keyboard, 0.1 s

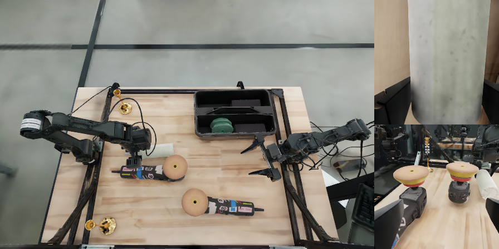R 225 849 234, -95 14 -27, -28 0 96, 79. L -225 994 322, 17 98 0, 10 -1 -99, 58. Camera 1040, -1 91 42, 100 1 0

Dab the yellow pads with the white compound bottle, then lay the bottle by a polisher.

L> f1 x17
